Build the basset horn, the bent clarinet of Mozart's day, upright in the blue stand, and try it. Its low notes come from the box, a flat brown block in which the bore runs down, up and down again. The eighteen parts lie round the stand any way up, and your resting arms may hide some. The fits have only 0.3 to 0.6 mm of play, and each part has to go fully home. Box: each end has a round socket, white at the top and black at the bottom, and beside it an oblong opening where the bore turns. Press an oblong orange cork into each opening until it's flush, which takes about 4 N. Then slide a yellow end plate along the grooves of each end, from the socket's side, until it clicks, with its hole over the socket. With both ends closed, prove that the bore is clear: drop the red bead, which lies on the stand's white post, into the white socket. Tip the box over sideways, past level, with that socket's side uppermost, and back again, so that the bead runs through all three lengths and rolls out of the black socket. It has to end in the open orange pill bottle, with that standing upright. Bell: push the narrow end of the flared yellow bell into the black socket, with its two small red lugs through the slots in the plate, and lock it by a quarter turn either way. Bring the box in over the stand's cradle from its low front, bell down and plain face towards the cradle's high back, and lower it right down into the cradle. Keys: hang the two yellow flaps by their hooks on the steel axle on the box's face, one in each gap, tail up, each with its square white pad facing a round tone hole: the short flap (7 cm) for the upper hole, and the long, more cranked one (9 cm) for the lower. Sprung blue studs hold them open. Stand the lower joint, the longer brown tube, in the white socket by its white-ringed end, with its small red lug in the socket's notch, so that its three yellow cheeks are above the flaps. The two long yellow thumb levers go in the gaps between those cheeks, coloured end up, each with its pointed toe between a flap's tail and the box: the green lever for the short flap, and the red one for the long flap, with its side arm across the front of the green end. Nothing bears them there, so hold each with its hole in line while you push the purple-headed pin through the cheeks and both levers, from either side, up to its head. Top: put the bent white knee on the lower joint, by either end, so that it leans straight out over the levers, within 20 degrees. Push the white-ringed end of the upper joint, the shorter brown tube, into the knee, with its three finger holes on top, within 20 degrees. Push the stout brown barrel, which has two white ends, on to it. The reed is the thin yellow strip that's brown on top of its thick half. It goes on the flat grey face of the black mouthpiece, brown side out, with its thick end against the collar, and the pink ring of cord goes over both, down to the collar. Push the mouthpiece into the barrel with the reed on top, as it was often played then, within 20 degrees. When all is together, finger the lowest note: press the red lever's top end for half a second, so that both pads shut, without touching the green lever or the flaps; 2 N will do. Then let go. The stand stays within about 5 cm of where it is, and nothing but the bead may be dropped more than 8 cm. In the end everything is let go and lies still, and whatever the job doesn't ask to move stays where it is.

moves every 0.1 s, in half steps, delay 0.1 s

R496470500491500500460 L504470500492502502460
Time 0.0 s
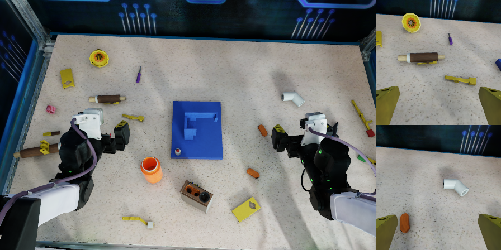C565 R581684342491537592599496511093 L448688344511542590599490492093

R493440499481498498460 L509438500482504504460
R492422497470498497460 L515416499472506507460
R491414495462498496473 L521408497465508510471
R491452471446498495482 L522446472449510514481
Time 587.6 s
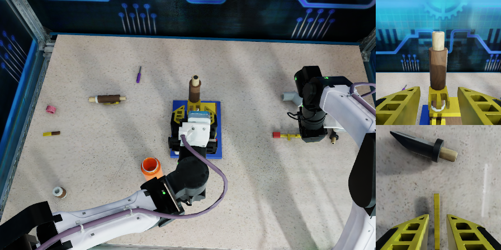C565 R597699341531595498498499400019 L509644332503501600600499497042

R497472504
R498488501
R498502496
R498506496
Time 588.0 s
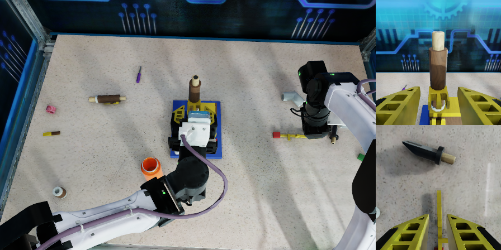C565 R597694341530595501497502400019 L509644332503501600600499497042

R497506499
R497506499
R499506498
R499506498
R500506500
R500506500
R500506500
R500506500
R511504495495484503520
R522502491491470504520
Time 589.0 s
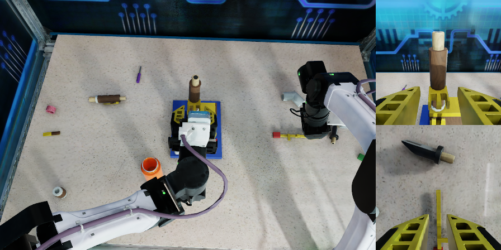C565 R597694341530595501497502400023 L509644332503501600600499497042

R531502490485458505511
R534498492483452506500
R531492496485448510500
R524490495485444510500
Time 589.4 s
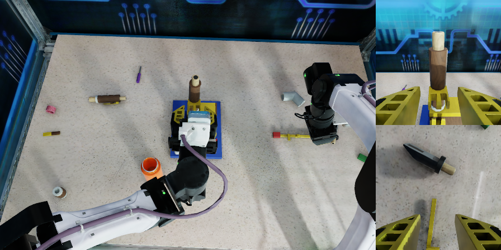C565 R601695339530595498514494401039 L509644332503501600600499497042

R522490494486442511500
R522488494486442511500
R523486493486442511500
R524488491486442511500
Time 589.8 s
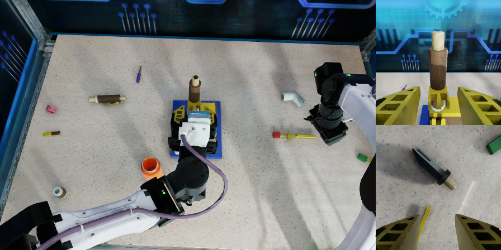C565 R606695339528596497539486409039 L509644332503501600600499497042

R522488491486440511500
R522486490486440513500
R521486488486440513500
R523486487486442513500
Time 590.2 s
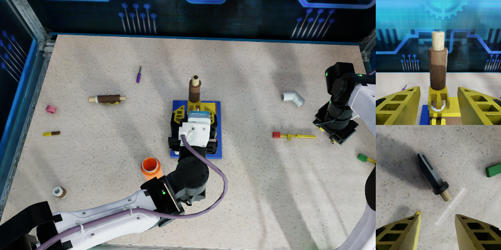C565 R610694338526596497561481423039 L509644332503501600600499497042

R523486487486442513500
R520486486486440513500
R519486489489440514500
R519484489489440514500
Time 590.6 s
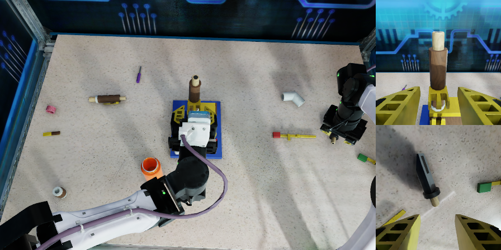C565 R615694336524597495579478443039 L509644332503501600600499497042

R520482490492440515500
R519482489492440515500
R518482491492440515500
R518482491494440514500
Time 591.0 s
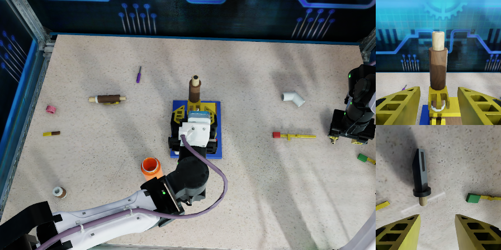C565 R619693333521598494592478468039 L509644332503501600600499497042

R518484491494440516500
R518482491496440515500
R518480491496440515500
R516480492496440515500
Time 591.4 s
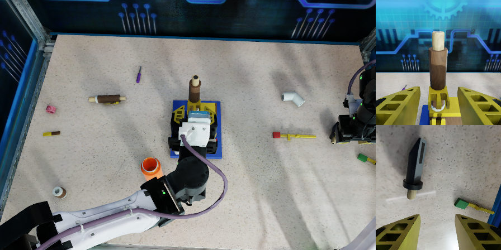C565 R623693331519598493598481495039 L509644332503501600600499497042

R515482490496440515500
R516484492499440516500
R516482492499440516500
R516480492501438515500
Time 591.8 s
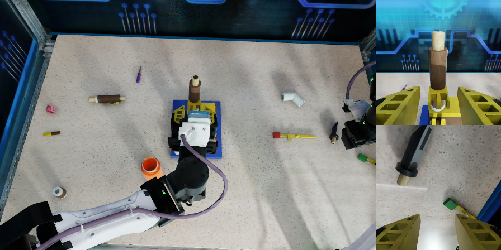C565 R628692329516598492597486522039 L509644332503501600600499497042

R515482490501438515500
R514482491502438517500
R513484489502440517500
R513486489502440517500
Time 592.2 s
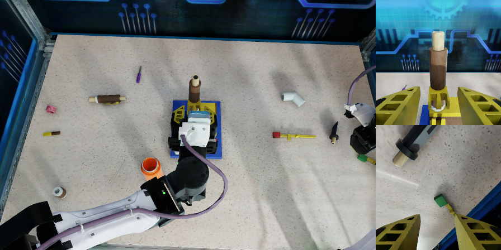C565 R632691327514599493588491547039 L509644332503501600600499497042

R510486489501438515500
R510486489501438515500
R510488489503438516500
R511490486503438516500
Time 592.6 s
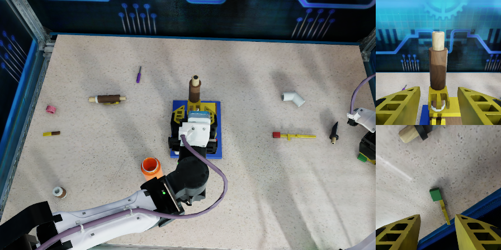C565 R636691325512599493572496569039 L509644332503501600600499497042

R505498491504454513500
R496506495506470513500
R487514502505482511500
R489516505509490509500
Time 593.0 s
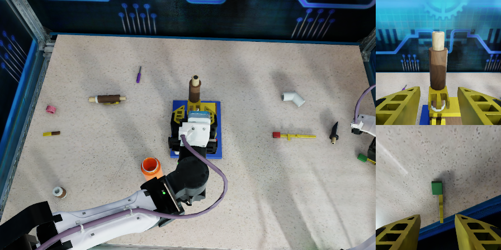C565 R638691323510599493558500582039 L509644332503501600600499497042

R493516512511492508500
R494518514512494507500
R495512518512496507500
R496510515512496507500
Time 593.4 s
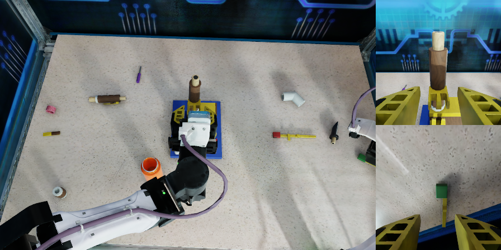C565 R637693322509599492555502583039 L509644332503501600600499497042

R494506516512496507500
R496506515511498508500
R495504513511498508500
R495502513511498508500
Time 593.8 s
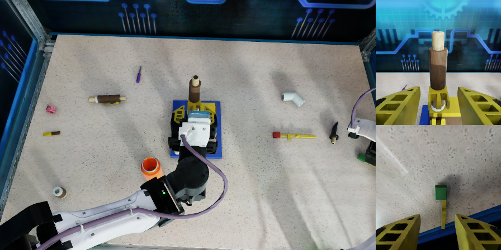C565 R637694322509599493555501583039 L509644332503501600600499497042

R496502511510498506500
R497502508506498504500
R498500505
R500496504
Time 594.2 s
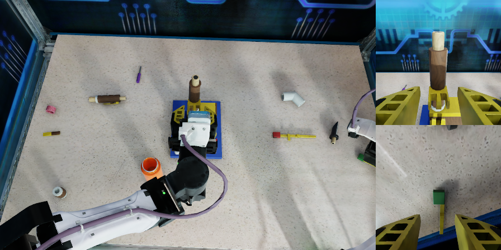C565 R637695324506600496554500584039 L509644332503501600600499497042

R501496502
R500496500
R500496500
R502496499
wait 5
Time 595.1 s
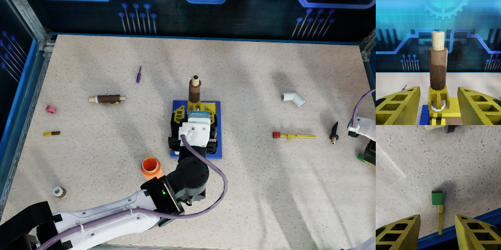C565 R637695324506600497554499584039 L509644332503501600600499497042

R500510500
R500520500
R500530500500502500500
R500536500
R501538502
R502538504
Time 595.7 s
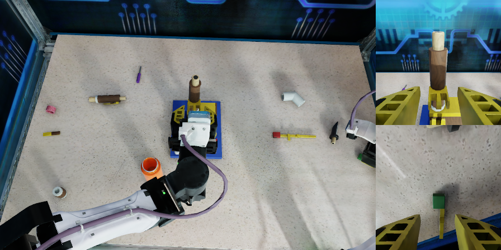C565 R636697324506600498554499584039 L509644332503501600600499497042

R502534504
R503534501
R503536501
R501538497
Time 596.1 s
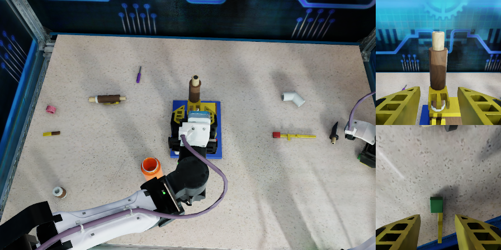C565 R637699324507600499554497584039 L509644332503501600600499497042

R501540497
R500544496
R500542496495502503500
R500538496495502503500
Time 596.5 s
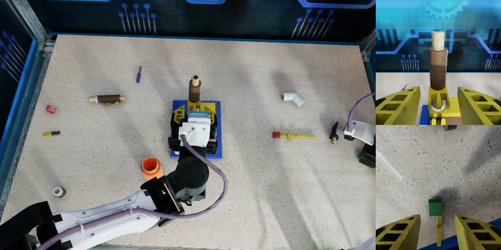C565 R637700325507600501554496584039 L509644332503501600600499497042

R500536496495502503500
R499534494493502503500
R499534494493502503500
R499532494493502503500
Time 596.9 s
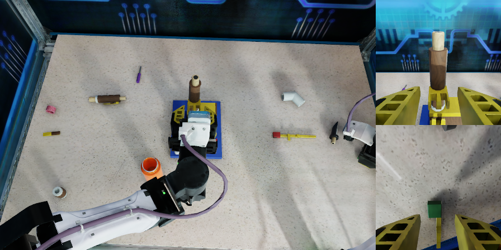C565 R637701325508600501554495584039 L509644332503501600600499497042

R499530494494502505500
R499520494495502503500
R498510496
hold
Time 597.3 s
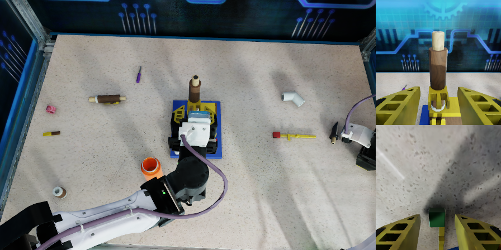C565 R637705324506600498554498584039 L509644332503501600600499497042

hold
hold
R498500501500500500461
R498500501500500500461
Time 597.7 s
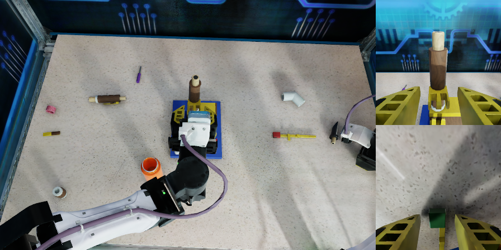C565 R637705324506600498555498584028 L509644332503501600600499497042

R498500501500500500484
R497500499500500500484
R499500498500500500484
R499500498
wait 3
L472486498496502502475
L446474495495502504475
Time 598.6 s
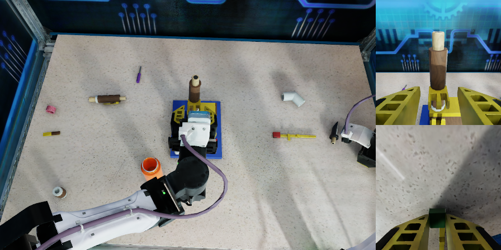C565 R637705324506600498555498583017 L509644332503501600600500497036

L443470492494504505487
L424472490494502505500
L421488487489504510500
L417506484485504514500
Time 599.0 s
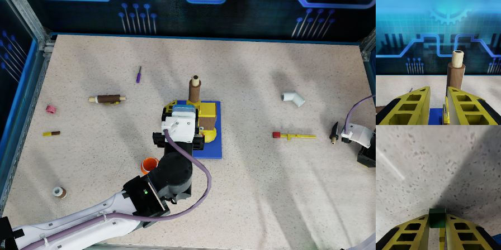C565 R637705324506600498555498583017 L500637331503501600600500497018

L415518485481504516500
L413530486477506516500
L418544486473506517500
L424564494468506517500
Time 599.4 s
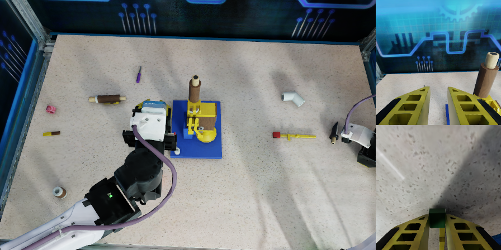C565 R637705324506600498555498583017 L486634330502507600600505498018

L434578501463506516500
L443586505461506516500
L453594514459506511500
L462594523459506507500
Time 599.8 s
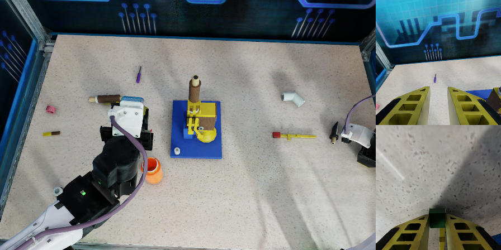C565 R637705324506600498555498583017 L474642332500522598599512498018

L470584525461506503500
L479582535462504499500
L486570545463502493500
L489552550469500491500
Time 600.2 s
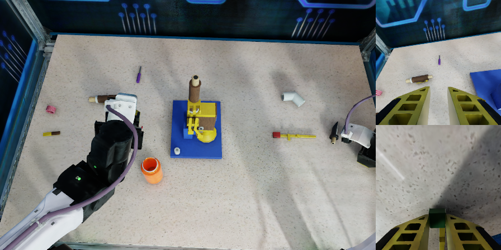C565 R637705324506600498555498583017 L468656337498542591599516495018

L490544558473500486500
L494544561475500485500
L495544564476498487500
L500542569481498487500
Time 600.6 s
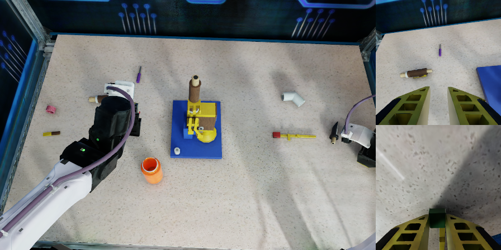C565 R637705324506600498555498583017 L465666347497555583599512495018

L503538572483498488500
L503536572485498487500
L502536572488496488500
L502540572490496489500
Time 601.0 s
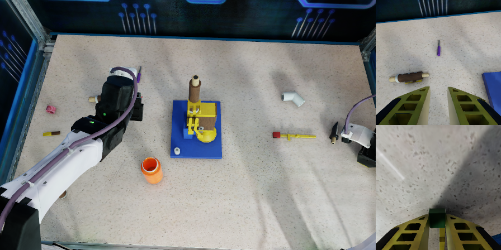C565 R637705324506600498555498583017 L465673358498563577600508496018

L503542570490496489500
L500548569490496489500
L498550570493496490500
L495550564493496490500
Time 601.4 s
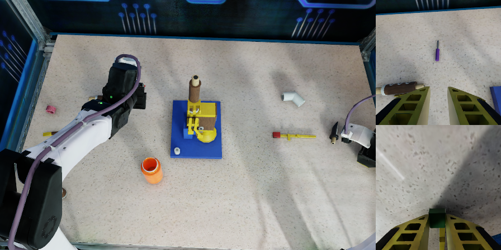C565 R637705324506600498555498583017 L465682369499568573600505497018

L497548553496496491500
L498538546498498492500
L499528538500498491500
L499518538503498492500
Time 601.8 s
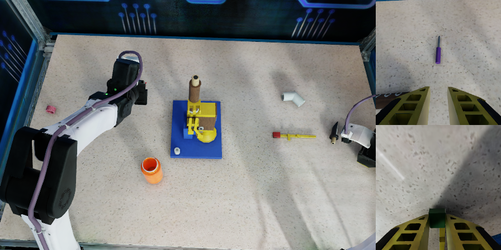C565 R637705324506600498555498583017 L464692375499573569600504498018

L498508532505496493500
L499506525505496493500
L501506520505498493500
L500510518506498495500
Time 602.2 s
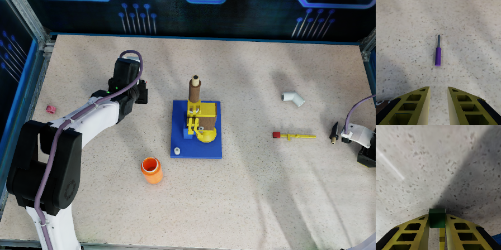C565 R637705324506600498555498583017 L464695378499573568600503498018

L500512518506498495500
L496516515505496496500
L497520512505498496500
L495518509503498496500
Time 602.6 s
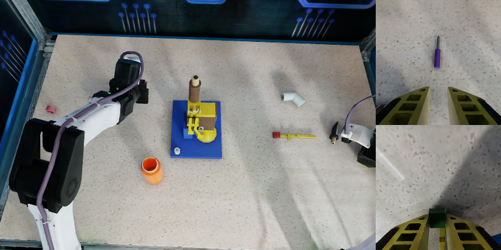C565 R637705324506600498555498583017 L464696379500572569600502498018

L495514509502498495500
L495512504
L495512504
L495512504
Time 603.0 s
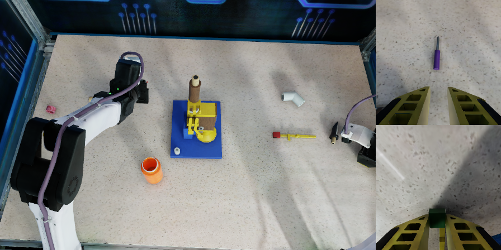C565 R637705324506600498555498583017 L464697379500572569600502498018

L495512504
L495510503
L496508500
hold
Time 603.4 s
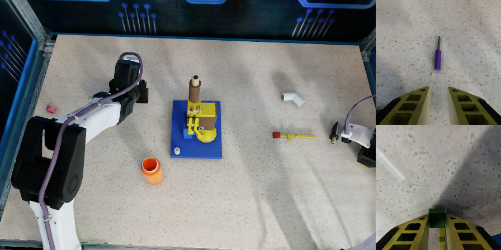C565 R637705324506600498555498583017 L464698380500572570600501499018

L501504497
L500504496
L500506496
L500506496
L500504496
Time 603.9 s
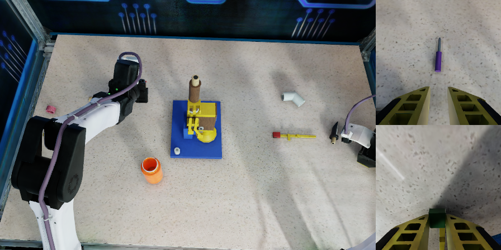C565 R637705324506600498555498583017 L464698380501571570600500499018

L501504497
hold
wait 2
L499506507
L500510513501504502500
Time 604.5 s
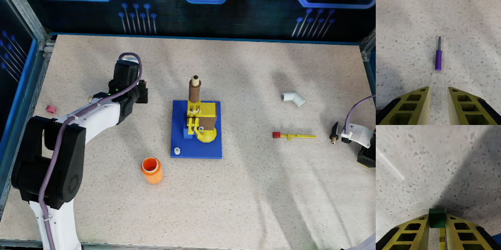C565 R637705324506600498555498583017 L464698380501572570600500499018

L499510521
L500500527503506501500
L499486529507506501500
L501474535510506502500
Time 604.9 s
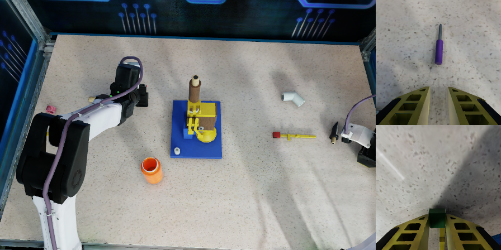C565 R637705324506600498555498583017 L463704379501574567600500499018

L502474537510508502500
L501478539510508502500
L502476537510508502500
L501474530510506502500
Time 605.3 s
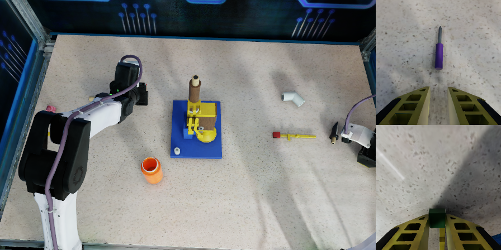C565 R637705324506600498555498583017 L463705381502574567600500497018

L502470528510506502500
L503470525510506502500
L503468525510504502500
L501470526510504502500
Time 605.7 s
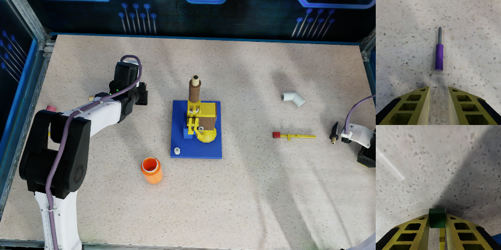C565 R637705324506600498555498583017 L463705382503574567600500496018

L501472521507502501500
L500484513
L500496504
hold
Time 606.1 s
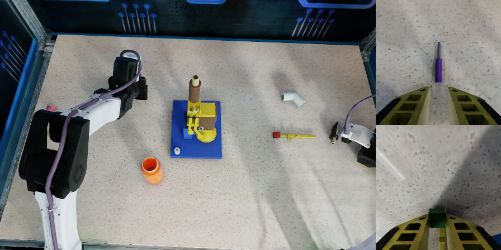C565 R637705324506600498555498583017 L463701385503571570600500495018

L499504498
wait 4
L500506504
L501512511
L500514509500502500500
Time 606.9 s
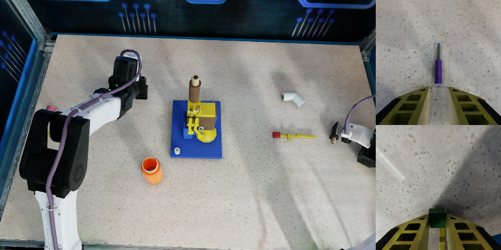C565 R637705324506600498555498583017 L464701386503571570600500495018

L499516507
L500512509
L503508510
L504506513
